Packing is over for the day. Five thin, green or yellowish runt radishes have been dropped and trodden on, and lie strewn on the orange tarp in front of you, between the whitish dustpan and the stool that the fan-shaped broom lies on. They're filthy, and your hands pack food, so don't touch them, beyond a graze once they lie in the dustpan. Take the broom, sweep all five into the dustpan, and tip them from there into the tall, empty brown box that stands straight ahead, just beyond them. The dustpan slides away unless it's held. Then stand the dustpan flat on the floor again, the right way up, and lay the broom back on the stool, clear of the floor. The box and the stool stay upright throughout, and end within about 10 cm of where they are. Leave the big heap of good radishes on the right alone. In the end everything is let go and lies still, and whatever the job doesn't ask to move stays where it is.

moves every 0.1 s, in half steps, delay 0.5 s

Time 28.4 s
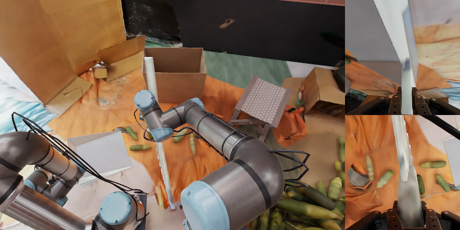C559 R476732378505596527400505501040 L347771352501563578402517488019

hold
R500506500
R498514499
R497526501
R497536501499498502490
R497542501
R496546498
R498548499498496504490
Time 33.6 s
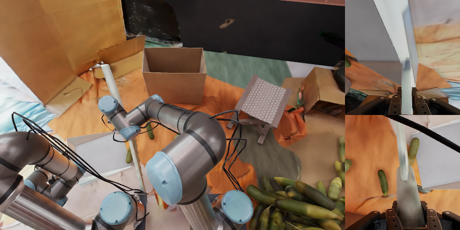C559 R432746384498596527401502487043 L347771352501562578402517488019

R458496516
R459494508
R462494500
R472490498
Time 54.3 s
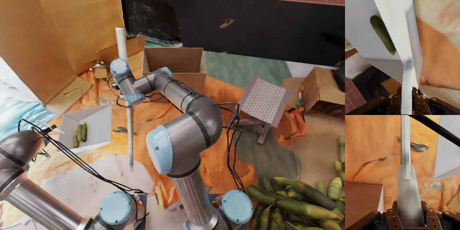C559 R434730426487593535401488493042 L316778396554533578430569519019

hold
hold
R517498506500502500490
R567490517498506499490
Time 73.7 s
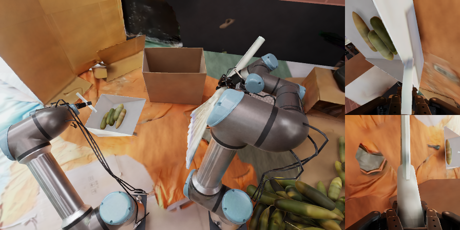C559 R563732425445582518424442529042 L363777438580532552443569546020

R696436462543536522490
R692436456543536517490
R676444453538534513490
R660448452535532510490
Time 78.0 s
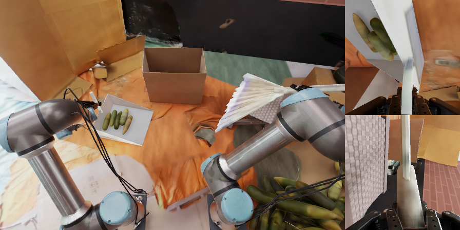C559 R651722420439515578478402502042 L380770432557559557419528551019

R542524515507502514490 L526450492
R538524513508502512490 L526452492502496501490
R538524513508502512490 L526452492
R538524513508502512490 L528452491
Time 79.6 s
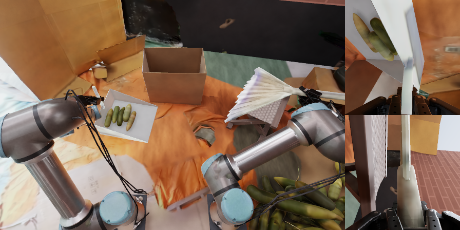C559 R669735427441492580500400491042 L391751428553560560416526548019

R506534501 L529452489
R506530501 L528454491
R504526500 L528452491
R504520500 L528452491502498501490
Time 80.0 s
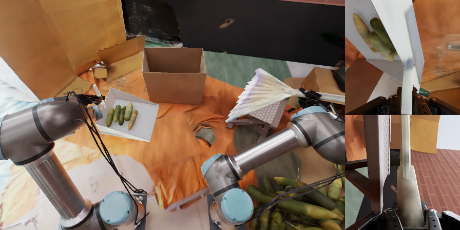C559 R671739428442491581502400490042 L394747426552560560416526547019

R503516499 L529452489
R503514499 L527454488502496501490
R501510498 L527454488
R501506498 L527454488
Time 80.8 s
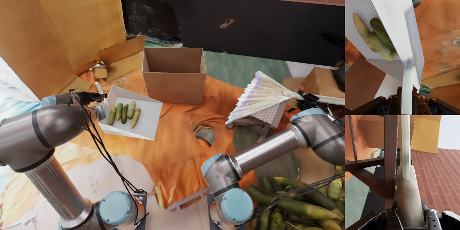C559 R672746428442491581502400490042 L400738424550561562415525545019

R500500500502500501535 L529452489
R500498500500500500535 L527454488503498499490
R500498500500500500533 L527454488503496499490
R501500498500500500518 L527454488
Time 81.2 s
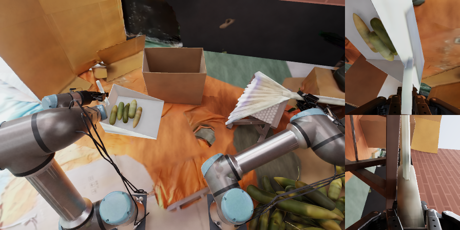C559 R672746428442491581502400490042 L403733422549561562414525544019

R499500497 L529454489
L529454489
R497502488 L529454489502498501490
R496502480 L529454489
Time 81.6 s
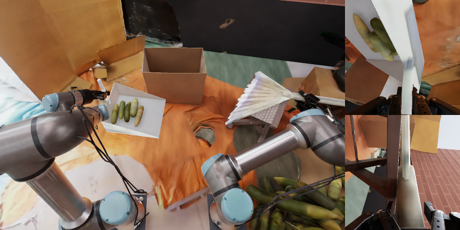C559 R672746428442490581502401490066 L407729421549561563413524543019

R495502472 L529454489500496500490
R494502469 L527456488
R492504464 L527456488
R491504461 L527456488502496501490
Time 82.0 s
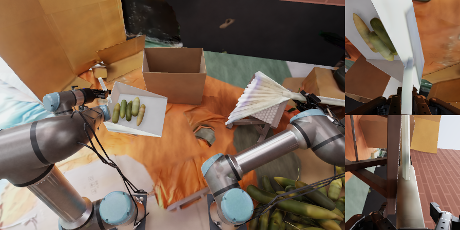C559 R672747427442490581502401490077 L410724420548560564413524542019

R491506456 L529454489
R491506456 L527456488
R490502458 L527454488
R492498459 L528454486502498501490
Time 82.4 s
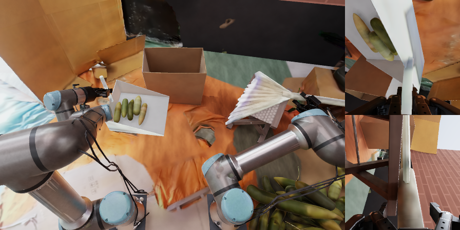C559 R672747425442490581502401489077 L413720418547561564412524541019

R491494461 L530454487
R492494464 L529456489500496500490
R493484468 L529456489
R495474473 L529456489
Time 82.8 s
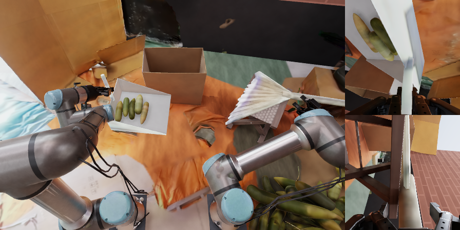C559 R671748420442490581502401489077 L416715417546561565411524540019

R495466478 L528454486502496501490
R496462480 L527456488
R497458483 L528456486
R497456483 L528456486
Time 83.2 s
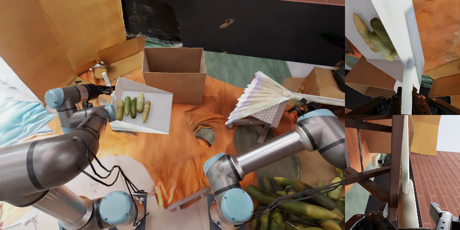C559 R670748415442490581502401489077 L419711415545561565411523539019

R497454483 L530454487502496501490
R496454485 L527456488
R497460488 L527456488
R496466489 L527456488
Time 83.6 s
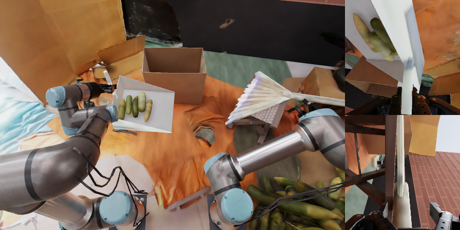C559 R669744412442490581502401489077 L422706414544561566410523538020

R498470490 L528454486
R497474492 L527456488500498500490
R498480495 L528454486
R497486497 L530454487500496500490
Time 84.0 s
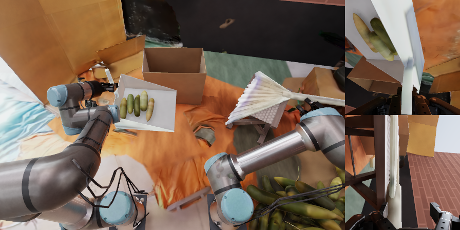C559 R669739410442490581502401489077 L426702413542561567410523537020

R499492497 L530454487
R498496499 L529454489
L527454488503496499490
L527454488
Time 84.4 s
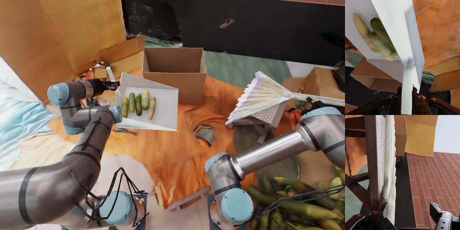C559 R669736409442490581502401489077 L429697411542561567409522536020

L527452488
L527454488502496501490
L527454488
L529454489
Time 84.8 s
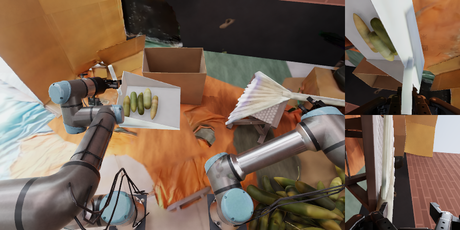C559 R669735408442490581502401489077 L432693410541562567409522535020

L529452489
L527454488502498501490
L527452488
L528452486503496499490
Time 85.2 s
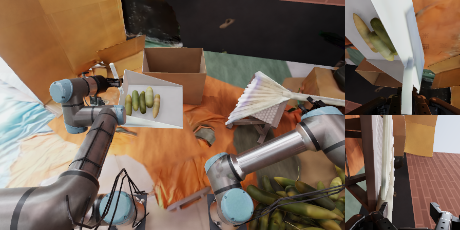C559 R669735408442490581502401490077 L435689408540562568408522533020

L530452487
L527454488
L527452488503496499490
L527452488
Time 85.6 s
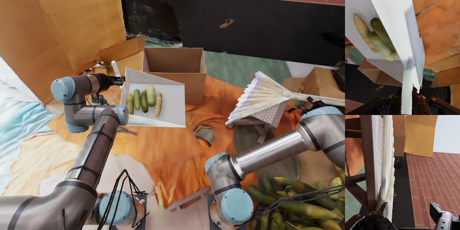C559 R669734408442490581502401490077 L438684407539562568408522532020

L528452486502496501490
L530452487502494501490
L530454487502482501490
L530456487501468503490
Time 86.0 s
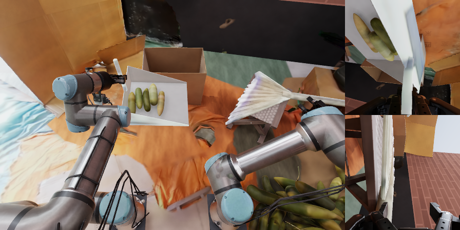C559 R669735408442490581502401490077 L442680405538562569407522531020

L525464489502468501490
L523472488501458503490
L521476488501450503490
L521478488501442503490
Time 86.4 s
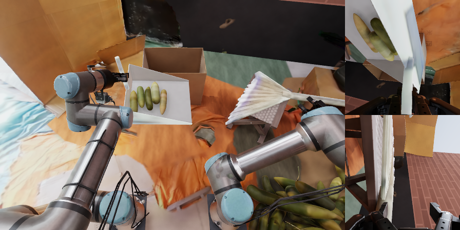C559 R669735408442490581502401490077 L445675404536562570407521529020

L519480487501438503490
L519480487501434503490
L518480489501436503490
L513480491502450501490
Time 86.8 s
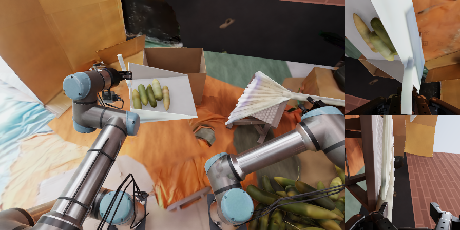C559 R669734408442490581502401490077 L448672403526563574403520516020

L515478491502452501490
L513478491502454501490
L512480492502458501490
L512482492502458501490
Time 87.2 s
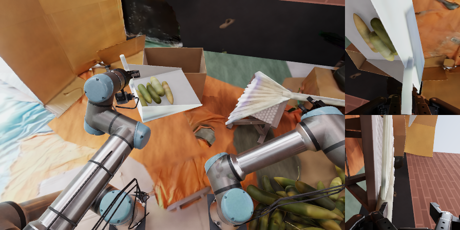C559 R669735408442490581502401490077 L450671402505564576402518491020

L511484494502460501490
L511484494502462501490
L511486494502466501490
L510486493502468501490
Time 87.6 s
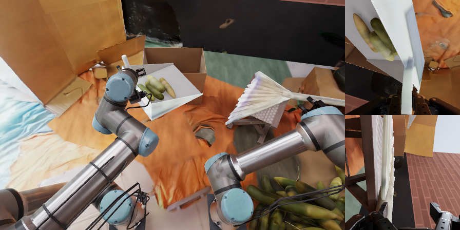C559 R669735408442490581502401490077 L452670400488565575406517471020

L509486495502472501490
L509488495502474501490
L506488496502476501490
L506488496502478501490
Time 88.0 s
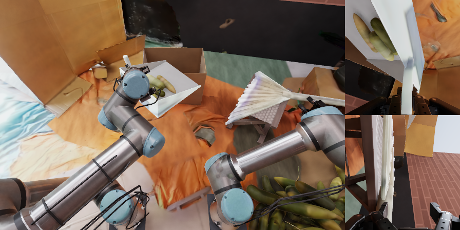C559 R669735408442490581502401490077 L453669399475565572412516455020

L506488496502478501490
L505490498503484499490
L505490498503484499490
L505490498503484499490
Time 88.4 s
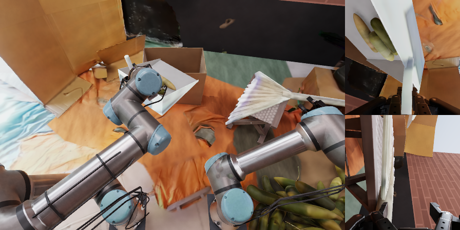C559 R669735408442490581502401490077 L455668399466565568418515445020

L505490498502482501490
L505490498502482501490
L506490496500480500490
L506490496500480500490
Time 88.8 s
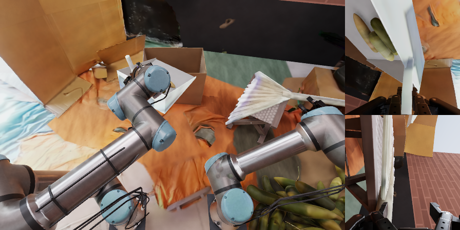C559 R669735408442490581502401490077 L455667398460564565423514438020

L506490496500480500490
L505492498503486499490
L503492499503490499490
L502494501503494499490
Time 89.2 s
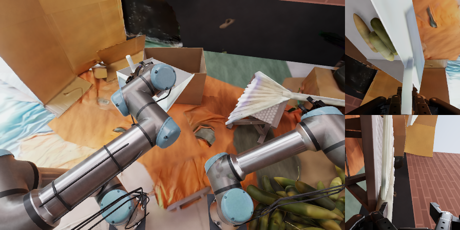C559 R669735408442490581502401490077 L456667398455564562427514433020

L500494500
L500494500
L500494500
L500494500
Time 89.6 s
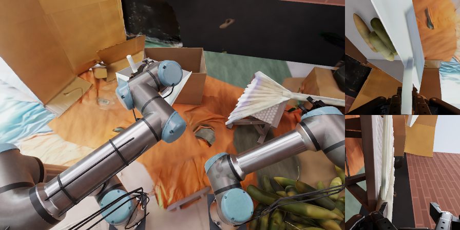C559 R669735408442490581502401490077 L457667397450564558433514427020

hold
hold
hold
hold
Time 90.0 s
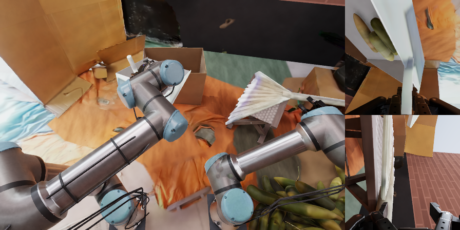C559 R669735408442490581502401490077 L457666397449564558434514426020

hold
hold
hold
L503500503497500501490
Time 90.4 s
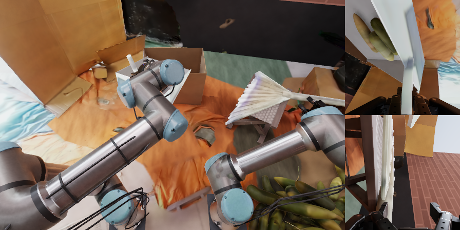C559 R669735408442490581502401490077 L457666397449564558434515426020

L504498506
L507492514492500503490
L510486522487498505490
L512482527484498506490
L513478530481498507490
L512474532481498507490
L512472532482498505490
L512470532484500506490
L512468532484500506490
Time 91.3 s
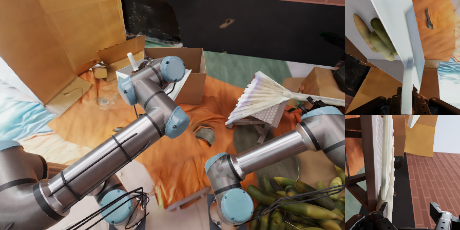C559 R669735408442490581502401490077 L457664399449565556434512426020

L513468530484500506490
L513468530484500506490
L512468532484500506490
L512470532484500506490
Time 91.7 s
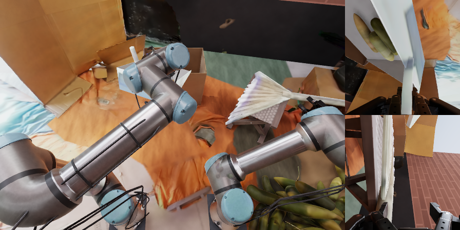C559 R669735408442490581502401490077 L459661402446567551434505425020

L514470533484500506490
L514472533486500507490
L514472533486500507490
L513472534485498509490
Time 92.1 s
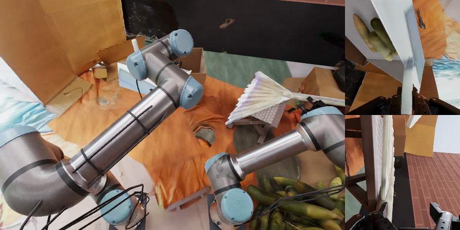C559 R669735408442490581502401490077 L461657406445569547434499425020

L513474534483498508490
L513474534483498508490
L513474534484500506490
L515474535484500506490
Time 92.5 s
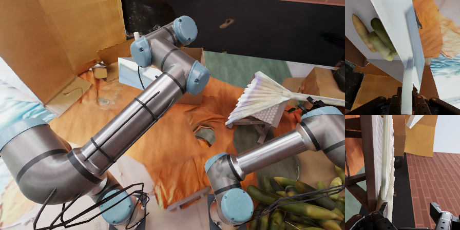C559 R669735408442490581502401490077 L462653410443570543434493425020

L514476537484500506490
L514476537484500506490
L514478537484500506490
L514480537484500506490
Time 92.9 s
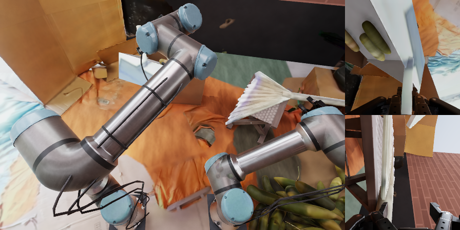C559 R669735408442490581502401490077 L464650414441571538435486425020

L515482535484500506490
L512484532486500507490
L512488527487500505490
L511490525489498506490
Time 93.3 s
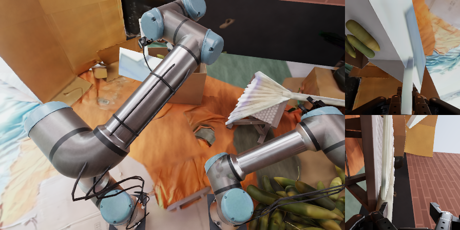C559 R669735408442490581502401490077 L466646419439572534435480427020

L510492522489498504490
L508492521491498505490
L507494519492500503490
L504496515492500503490
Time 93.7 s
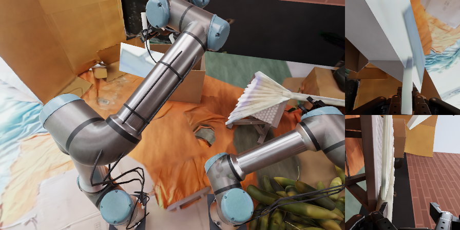C559 R669735408442490581502401490077 L467643423438572530435474428019

L505498513492500503490
L506498511492500503490
L504500511495500502490
L504500511495500502490
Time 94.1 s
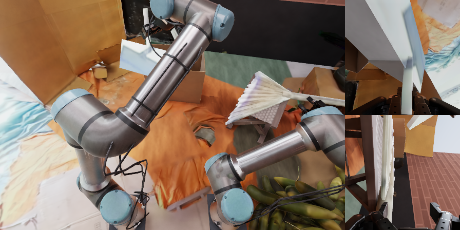C559 R669735408442490581502401490077 L469642426437572527436471429019

L504500511
L505500509495500502490
L503500508
L503500508
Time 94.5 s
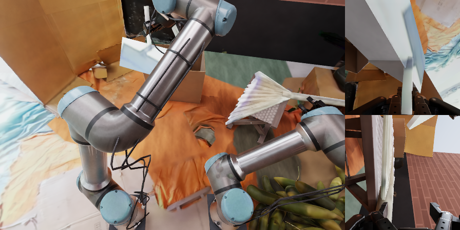C559 R669735408442490581502401490077 L469641428436572525436468430019

L502502505
L502502505495498502490
L502502505
L502502505
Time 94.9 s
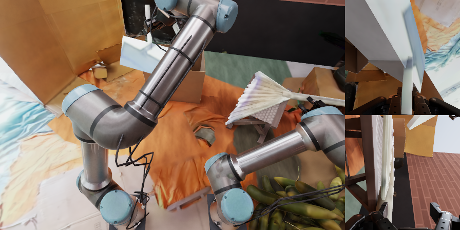C559 R669735408442490581502401490077 L470640429436572525436467430019

L502502505
L502502505
L502502505495500502490
L501502507
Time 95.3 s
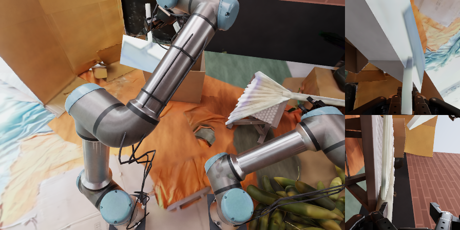C559 R669735408442490581502401490077 L470639430435572524436466431019

L502502505
L502502505
L503504503
L501504503
